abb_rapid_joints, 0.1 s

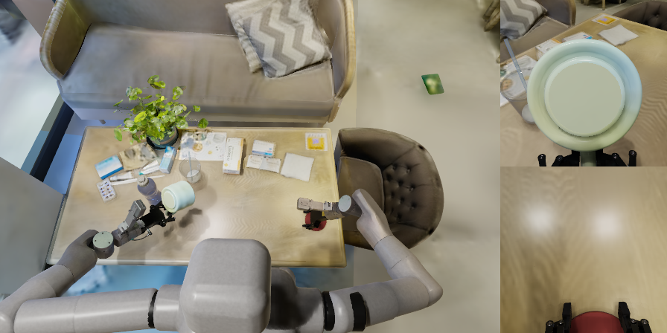R joints 22 60 -49 -91 11 12 55, 350 -244 16, 7 51 -86, 99 -11 1, 52. L joints -45 99 93 -111 -64 -24 -23, 343 287 162, 62 -67 -41, -74 -67 0, 16. Camera -7 -39 1275, 43 2 -90, 1 -100 -2
T_ROB_R: MoveAbsJ [22.4,60.2,-49.1,-90.6,11.4,12.1,55.0], vmax, fine, tool0;
T_ROB_R: g_MoveTo 51.6;
T_ROB_L: MoveAbsJ [-44.9,99.3,92.7,-110.9,-64.0,-24.4,-22.9], vmax, fine, tool0;
T_ROB_L: g_MoveTo 15.9;

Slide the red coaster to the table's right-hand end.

T_ROB_R: MoveAbsJ [22.1,60.9,-48.9,-90.2,11.4,11.9,55.2], vmax, fine, tool0;
T_ROB_R: g_MoveTo 50.4;
T_ROB_L: g_MoveTo 0.0;
